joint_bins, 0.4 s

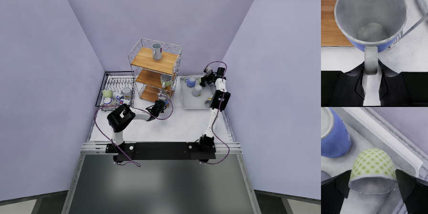R joints -20 151 134 -31 -40 -47, 625 -437 62, 70 43 -57, 61 -78 16, 91. L joints -51 106 52 22 -25 -17, 340 -15 65, 81 -32 -49, -36 -93 1, 15. Camera -181 -1 956, 50 0 -87, -1 -100 -1

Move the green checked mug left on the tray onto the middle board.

128 128 127 128 128 128 255 130 139 130 136 129 129 0
